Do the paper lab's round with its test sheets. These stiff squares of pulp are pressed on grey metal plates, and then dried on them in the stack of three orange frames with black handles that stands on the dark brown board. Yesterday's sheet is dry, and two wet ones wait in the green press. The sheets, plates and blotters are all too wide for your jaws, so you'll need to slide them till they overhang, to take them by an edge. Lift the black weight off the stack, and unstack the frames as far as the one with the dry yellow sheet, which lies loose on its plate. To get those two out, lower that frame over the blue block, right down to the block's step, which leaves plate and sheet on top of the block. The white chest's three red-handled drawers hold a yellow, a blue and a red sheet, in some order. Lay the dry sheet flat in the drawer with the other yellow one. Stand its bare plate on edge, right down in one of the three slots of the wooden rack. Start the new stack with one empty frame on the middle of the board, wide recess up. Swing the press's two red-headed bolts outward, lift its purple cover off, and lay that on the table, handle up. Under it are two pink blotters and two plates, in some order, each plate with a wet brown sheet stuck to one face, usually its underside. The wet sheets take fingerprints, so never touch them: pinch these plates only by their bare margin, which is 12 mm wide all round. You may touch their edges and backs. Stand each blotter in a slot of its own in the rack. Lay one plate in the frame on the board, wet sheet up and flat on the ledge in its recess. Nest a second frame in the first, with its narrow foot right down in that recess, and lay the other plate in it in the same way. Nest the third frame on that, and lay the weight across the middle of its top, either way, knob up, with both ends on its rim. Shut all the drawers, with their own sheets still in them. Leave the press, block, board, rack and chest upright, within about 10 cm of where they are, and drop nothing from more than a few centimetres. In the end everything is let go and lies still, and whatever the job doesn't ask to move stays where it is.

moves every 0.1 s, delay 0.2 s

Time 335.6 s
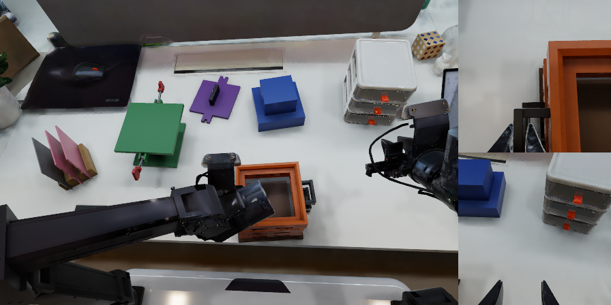C561 R568629325488557581599500514029 L487657310499581559600500502006

R504499504 L500498501
R504499504
R504499504 L500498501
R503499503
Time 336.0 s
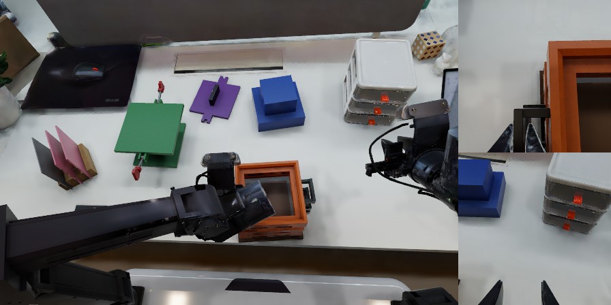C561 R568629325488557581599500514029 L487657310498580560600501502006

R502500502
R502500502
R503500501
R503500501
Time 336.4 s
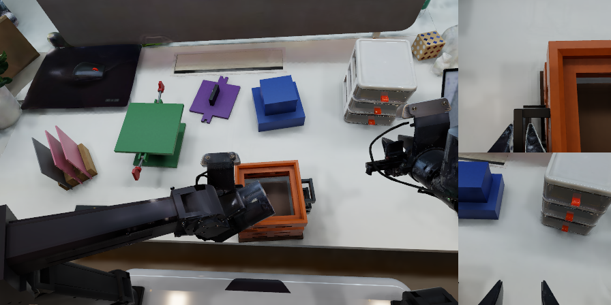C561 R569629326489557582599500513029 L487657310498580560600500502006

R502500501
hold
R502500501
R502499501
R502499501
R502499501 L500506500
R502500501 L500511500501500499495
R502500501 L499517500
R502499501 L500519500
R502499502 L500516501
R502499501 L500514501
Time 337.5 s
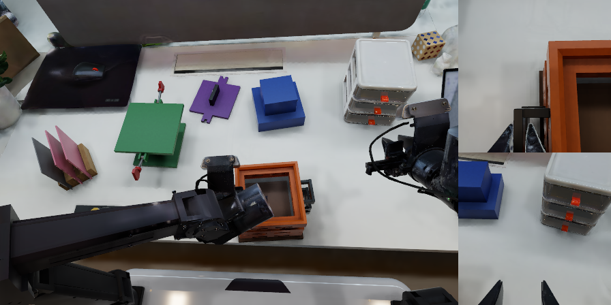C561 R569629326489557582599500513029 L487660310499579561600499502006

R502499501 L500509500
R502499501 L499505500
R502499501 L499504500
R502499501 L498504500
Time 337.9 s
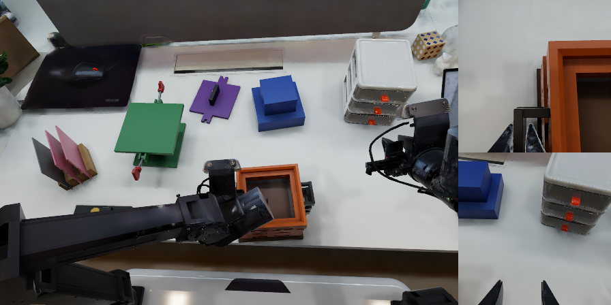C561 R569629326489557582599500513029 L487663310500579562600498502006

R502499501 L498504500
L498504500
L499503499
L499503499
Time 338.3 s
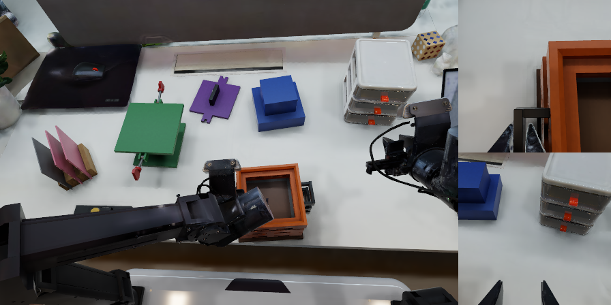C561 R569629326490557582599499512029 L487664311500579562600498502006

L498503499
L498503500
L498503500
L499502500
L499502499
L499502499
L499502500
L499502500
L499502499
L499502499
L499502500
L498502500
L499502500
L499502499
L499502499
L499502500
L498502500
L497504499
L497506499
L497505499
L498503500
L498503500
L498503500
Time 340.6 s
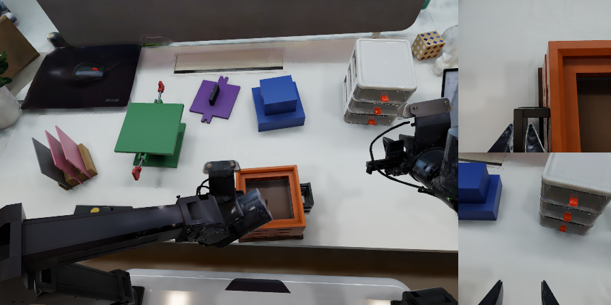C561 R569629326490557582599499512029 L487665310500579562600498502006

L498503500
L498503500
L498503499
L498503499
L498502499
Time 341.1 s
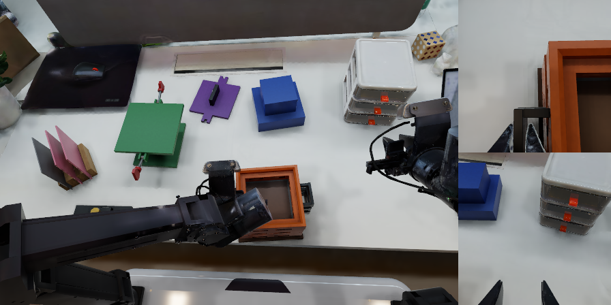C561 R569629326490557582599499512029 L487665310500579562600498502006

L498502499
L498502499
L498502499
L498502499
L498502499
L498502499
L499502499499500501514
L499502499499500501513
L499501499499500501510
hold
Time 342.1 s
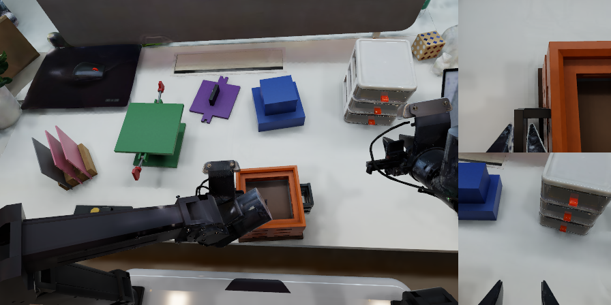C561 R569629326490557582599499512029 L486665311500579562600498502012

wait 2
L501494498
L501488497
L501474492
L500462488500500499500
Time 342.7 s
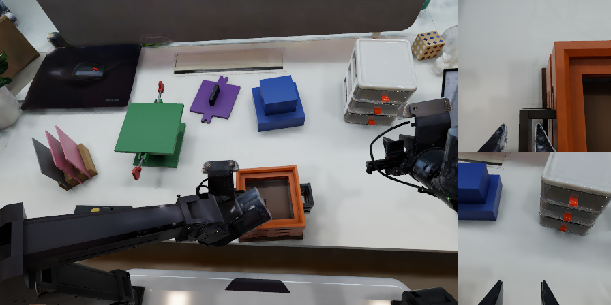C561 R569629326490557582599499512029 L486665311499579561600500503017

L473473489496495501500
L445490490491490504500
L428506490486488504500
L426512489484488502500
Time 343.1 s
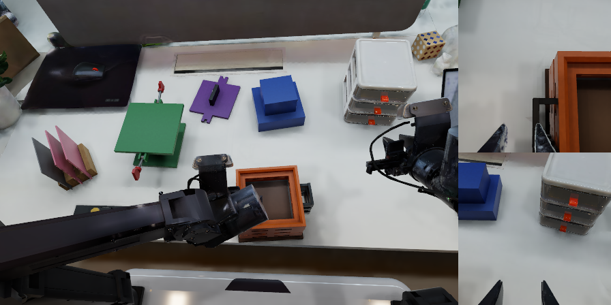C561 R569629326490557582599499512029 L481654308497580560600499506017

L427514490485489500500
L430515491486491499500
L431514491488492497500
L432514492489493495500
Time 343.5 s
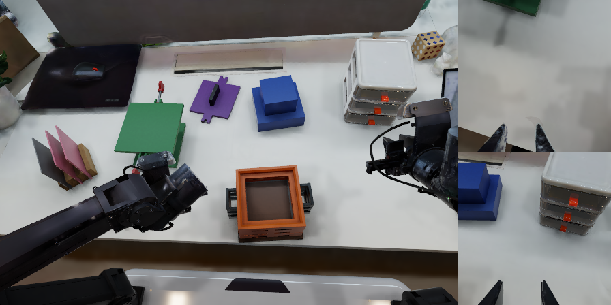C561 R569629326490557582599499512029 L455657307485587546597504524017

L435513493491494494500
L438513495492496493500
L447510498497498494500
L454508500502500495500
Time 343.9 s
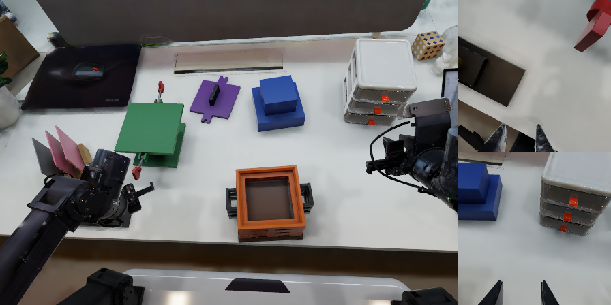C561 R569629326490557582599499512029 L422662305481594529590505543017

L465506502505502497500
L471505504505502499500
L483503505504503499500
L490502505504503499500
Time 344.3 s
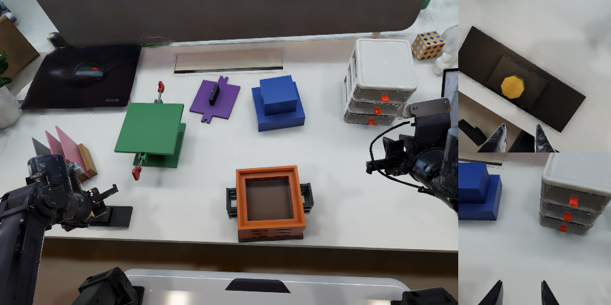C561 R569629326490557582599499512029 L404666304483595527587502549017

L498501505503503499500
L501500505502503499500
L503499505502502498500
L503499504502502498500
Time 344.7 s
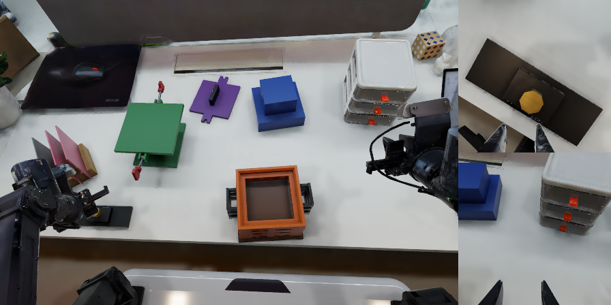C561 R569629326490557582599499512029 L399666304482594529587502549017

L503499504502502498500
L503499504502502498500
L503499504502502498500
L503499504502502499500
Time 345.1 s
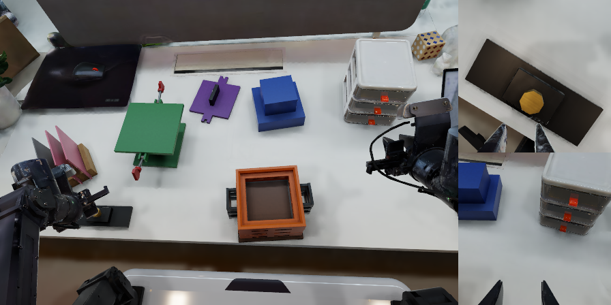C561 R569629326490557582599499512029 L399667304482594529588501548017

L503499505502502499500
L503499505502501499500
L503499504502501498500
L503499504
L503499504502502499500
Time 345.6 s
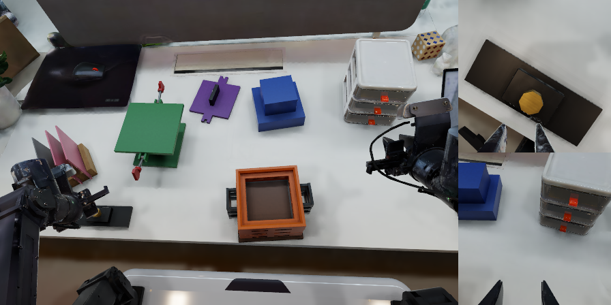C561 R569629326490557582599499512029 L399667305482594529588501548017

L503499504
L503499504
L503499504
L503499504
L503499504
L502499504
L502499503
L502499503
L503499503
L503500503
L502500503
L502499503
L502504504502501498531
L502509505501501498531
L501519507501501498519
L500525509
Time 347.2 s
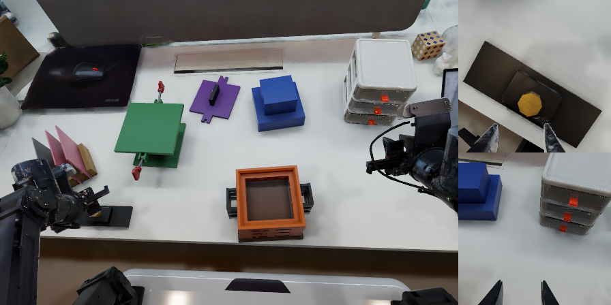C561 R569629326490557582599499512029 L399667305483594530588501548036

L500524509
L499520510503501500500
L499514508503501500500
L500510506
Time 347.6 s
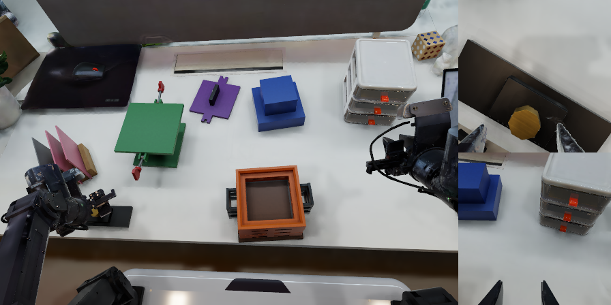C561 R569629326490557582599499512029 L399676306484594529588501547047

L501504505
L501501504
L501500503
L502500503
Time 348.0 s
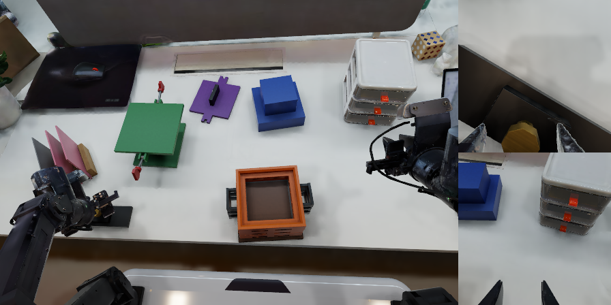C561 R569629326490557582599499512029 L399680307483594530588501547047

L502499503
L502500502
L502500502
L502500503
L502500503
L502500502
L502499502
L502499502
L502499503
L502499503
L502499502
L502499502
L502500502
L502500502
L502499503
L502500503
L502500502
L502499502
L502499503
L502499503
L502500502
L502499502501501499460
L502499502501501499460
L502499503501501499466
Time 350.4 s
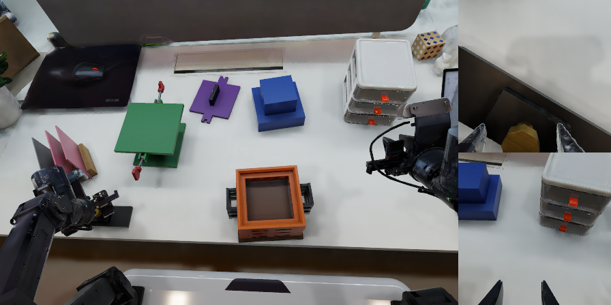C561 R569629326490557582599499512029 L399680308483594530588501547047

L502500502501501499478
L501500502501501499478
L501499502501501499478
L501494502
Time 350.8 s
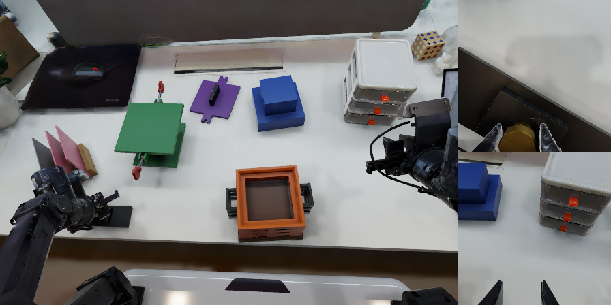C561 R569629326490557582599499512029 L399680308484594531588500547023

L501488502
L501477503
L499467506503500501490
L512459506505506501490
L526457501504512500490
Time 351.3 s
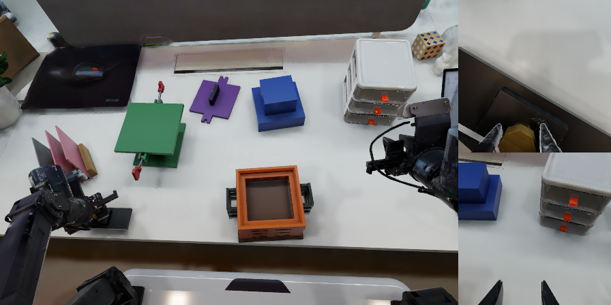C561 R569629326490557582599499512029 L400676306485595528588500547023

L548457494502521499490
L560458491502526499490
L566459489502528498490
L564460488501526499490
